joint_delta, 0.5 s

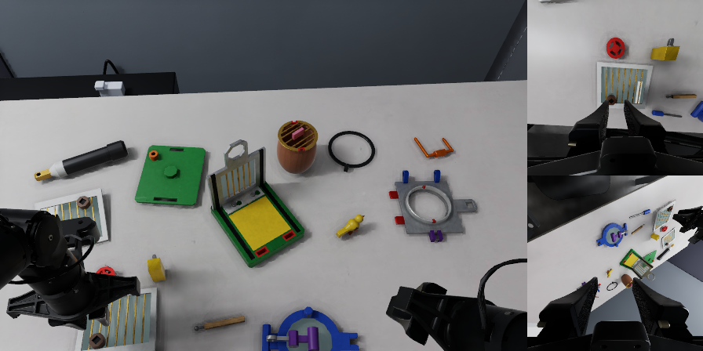R joints 64 43 -43 -13 63 -97, 140 -163 234, 47 29 -83, 30 83 46, 59. L joints -19 89 -47 -2 57 -16, 227 244 72, -5 -4 -100, 11 -99 3, 25. Camera -8 16 719, 59 -4 -81, -6 -100 0

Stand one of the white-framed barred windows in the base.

R500500500500500500501 L504510491510544520501
